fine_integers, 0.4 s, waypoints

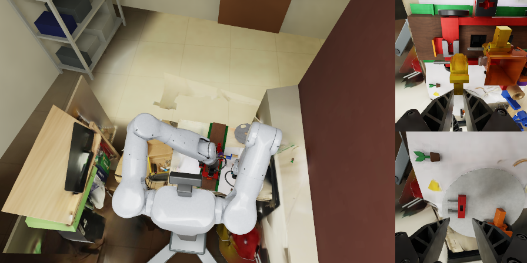R 232 -314 64, -2 -25 -97, 98 -20 4, 29. L 282 -141 134, -3 -35 -94, 100 -8 0, 11. Camera -155 -47 1355, 48 3 -88, 10 -99 2
23210,-31401,6432,22792,18583,-2584,2916,28235,-14115,13422,21191,19467,-3779,1113

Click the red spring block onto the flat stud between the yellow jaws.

23218,-31400,6444,22796,18572,-2572,2936,28918,-14231,12858,21169,19491,-3783,0
